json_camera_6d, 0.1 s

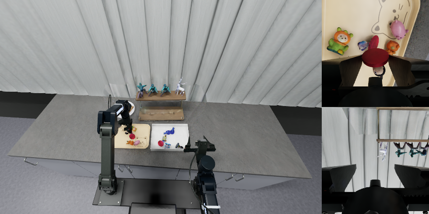R 212 183 768, -1 -73 68, -100 2 0, 84. L -237 181 1010, 10 82 56, 19 54 -82, 45. Camera 987, 0 -63 -77
{"right": {"position": [0.212, 0.183, 0.768], "rotation": [0.014, 0.682, 0.732, -1.000, 0.018, 0.002], "gripper": 0.084}, "left": {"position": [-0.237, 0.181, 1.010], "rotation": [0.978, -0.184, 0.101, 0.186, 0.540, -0.821], "gripper": 0.045}}

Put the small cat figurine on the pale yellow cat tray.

{"right": {"position": [0.212, 0.183, 0.768], "rotation": [0.014, 0.681, 0.732, -1.000, 0.018, 0.002], "gripper": 0.084}, "left": {"position": [-0.268, 0.191, 1.023], "rotation": [0.992, -0.108, 0.062, 0.111, 0.538, -0.836], "gripper": 0.000}}
